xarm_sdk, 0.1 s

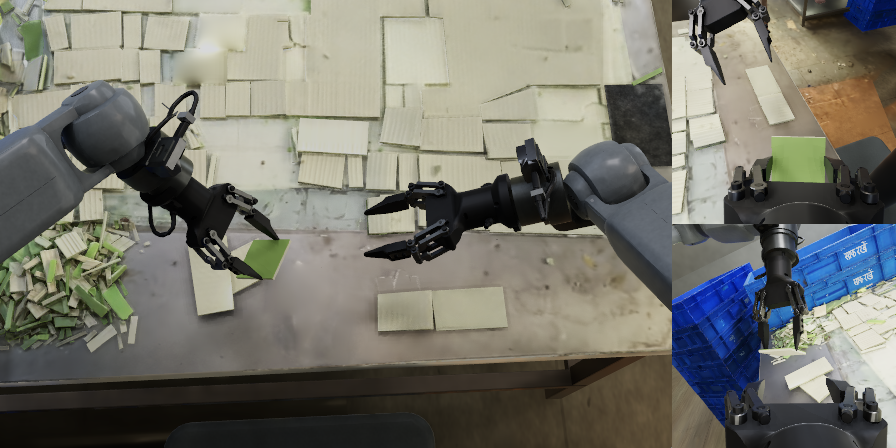R 444 -128 178, -7 93 -35, 92 -7 -38, 72. L 425 13 155, -34 -61 -72, -92 39 10, 59. Camera 99 -66 1251, 32 -1 -95, -5 -100 0
right.set_servo_cartesian([444.1, -128.2, 178.2, -133.0, -59.0, 42.9])
right.set_gripper_position(681)
left.set_servo_cartesian([425.1, 13.3, 154.9, 172.1, -43.3, -107.6])
left.set_gripper_position(563)

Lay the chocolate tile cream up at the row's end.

right.set_servo_cartesian([449.3, -101.9, 180.7, -114.5, -61.2, 24.9])
right.set_gripper_position(685)
left.set_servo_cartesian([437.0, 11.9, 168.0, 167.2, -50.0, -98.1])
left.set_gripper_position(427)
